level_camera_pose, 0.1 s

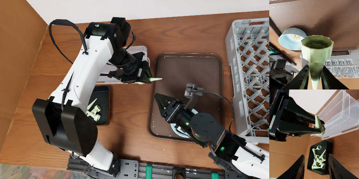R -23 549 197, -66 17 73, 41 90 15, 31. L -60 556 273, 50 86 -14, 26 1 97, 15. Camera 754, -18 91 39, 98 19 0
R494637299434517573541590515031 L485639318550586486526501597015

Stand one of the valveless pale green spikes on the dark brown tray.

R494637299434517573540590515031 L486637319550586487525501597011
